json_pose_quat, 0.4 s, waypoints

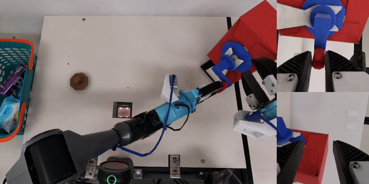R 291 -296 271, 94 26 -20, 17 10 98, 47. L 280 -254 155, 48 -88 -1, 4 1 100, 20. Camera 110 -32 700, 27 1 -96, 1 -100 -1
{"right": {"position": [0.291, -0.296, 0.271], "rotation": [0.396, 0.451, 0.628, 0.495], "gripper": 0.047}, "left": {"position": [0.280, -0.254, 0.155], "rotation": [0.687, 0.684, 0.189, 0.158], "gripper": 0.020}}

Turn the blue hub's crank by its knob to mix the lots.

{"right": {"rotation": [0.395, 0.451, 0.628, 0.495], "gripper": 0.048}, "left": {"position": [0.294, -0.248, 0.143], "rotation": [0.692, 0.672, 0.203, 0.169], "gripper": 0.000}}
